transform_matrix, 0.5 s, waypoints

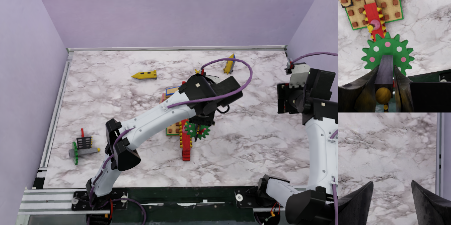R 280 -375 224, 70 -12 -70, 1 -98 17, 56. L 217 -58 222, 45 -8 -89, -21 -98 -2, 18. Camera -166 52 944, 50 -1 -87, -1 -100 0
right matrix: 0.713 0.009 0.701 0.280 0.127 -0.985 -0.116 -0.375 0.689 0.172 -0.704 0.224; gripper: 0.056
left matrix: 0.867 -0.214 0.449 0.217 -0.199 -0.977 -0.080 -0.058 0.456 -0.020 -0.890 0.222; gripper: 0.018

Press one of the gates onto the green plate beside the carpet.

right matrix: 0.713 0.009 0.701 0.280 0.127 -0.985 -0.116 -0.375 0.690 0.172 -0.704 0.224
left matrix: 0.873 -0.042 0.485 0.265 -0.046 -0.999 -0.005 -0.095 0.485 -0.018 -0.874 0.167; gripper: 0.000
